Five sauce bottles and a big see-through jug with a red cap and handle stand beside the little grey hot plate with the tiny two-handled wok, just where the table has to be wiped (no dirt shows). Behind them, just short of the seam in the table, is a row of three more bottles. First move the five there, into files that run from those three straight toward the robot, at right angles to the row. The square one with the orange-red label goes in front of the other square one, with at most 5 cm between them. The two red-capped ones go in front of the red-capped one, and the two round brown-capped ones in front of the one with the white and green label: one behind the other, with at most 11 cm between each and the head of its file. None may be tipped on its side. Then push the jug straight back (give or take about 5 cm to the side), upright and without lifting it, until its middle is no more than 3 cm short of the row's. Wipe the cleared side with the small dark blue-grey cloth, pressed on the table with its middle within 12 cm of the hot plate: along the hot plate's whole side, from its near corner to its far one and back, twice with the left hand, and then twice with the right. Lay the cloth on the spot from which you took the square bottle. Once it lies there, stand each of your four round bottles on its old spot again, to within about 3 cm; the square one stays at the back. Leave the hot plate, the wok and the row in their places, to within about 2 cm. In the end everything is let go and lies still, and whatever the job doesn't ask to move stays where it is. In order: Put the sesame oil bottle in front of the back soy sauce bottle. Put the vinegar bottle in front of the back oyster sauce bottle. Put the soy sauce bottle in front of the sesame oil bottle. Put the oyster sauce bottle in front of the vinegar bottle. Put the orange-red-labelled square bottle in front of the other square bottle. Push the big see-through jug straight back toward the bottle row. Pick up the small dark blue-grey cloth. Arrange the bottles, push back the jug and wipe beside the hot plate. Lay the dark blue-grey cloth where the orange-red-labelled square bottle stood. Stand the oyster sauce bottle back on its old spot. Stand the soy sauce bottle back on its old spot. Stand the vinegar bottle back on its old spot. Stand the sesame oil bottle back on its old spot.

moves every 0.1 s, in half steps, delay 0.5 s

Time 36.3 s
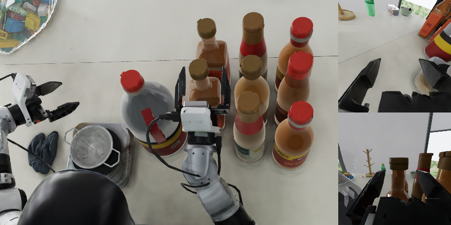C564 R485656342510473596599499489066e503690261 L404689351572542556567483428082e386669282

R493536408484444500500 L572444427501510506493
R505538417481446492506 L582456424491514511492
R513540424478448486500 L588466423483518514495
R527544435475452479506 L596488424478522515494
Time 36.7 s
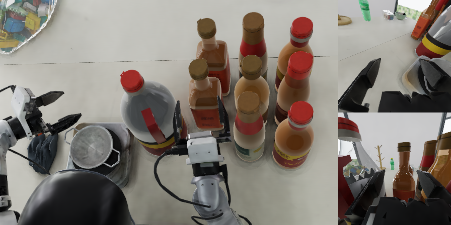C564 R480664328490481598599503510069e508688245 L409684342574537556565485425082e383671273

R533550440471454471500 L600506426475524513500
R542550447472458465500 L593532437479516512495
R549552452470462463500 L584550444485508512500
R552544462476466465500 L565560456491496513495e525532503
